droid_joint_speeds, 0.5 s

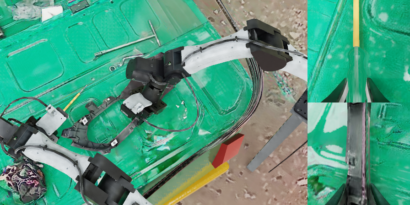R joints 41 143 113 -32 -28 -40, 384 129 18, 1 63 -78, 100 -2 -1, 24. L joints 11 156 140 -59 35 98, 577 321 17, 32 -53 -79, -94 -6 -34, 20. Camera 68 428 1118, 26 -31 -91, -77 -64 0

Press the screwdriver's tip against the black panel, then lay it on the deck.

[0.00, 0.00, 0.00, 0.00, -0.01, -0.01, 0.47, 0.00, 0.02, 0.04, -0.02, 0.01, 0.00, 0.56]
